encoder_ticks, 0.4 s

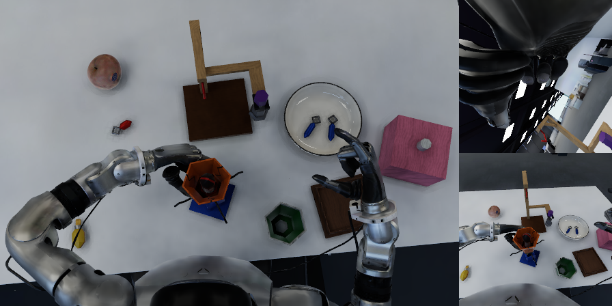R joints 21 -45 -27 -24 35 -18 18, 235 -195 306, 30 95 7, -75 28 -60, 69, tips -18 -57 139, -20 -142 132, 0 -77 86, 15 -79 83, 27 -83 74. L joints -48 58 -74 -4 -29 -21 -20, 223 10 142, -64 -58 -50, 67 -74 0, 53, tips -4 64 136, -6 131 132, 6 81 79, 21 83 75, 35 84 71. Camera 69 -38 956, 26 0 -97, -1 -100 0
2288,1533,1741,1771,2446,1840,2247,69,-18,-57,139,-20,-142,132,0,-77,86,15,-79,83,27,-83,74,1498,2713,1207,2000,1713,1809,1820,53,-4,64,136,-6,131,132,6,81,79,21,83,75,35,84,71

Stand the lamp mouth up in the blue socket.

2288,1533,1741,1771,2446,1840,2247,72,-18,-57,139,-19,-142,132,0,-77,86,15,-79,83,27,-83,74,1507,2689,1202,2024,1730,1801,1830,43,-5,63,136,-6,131,132,6,81,79,21,83,75,35,84,71
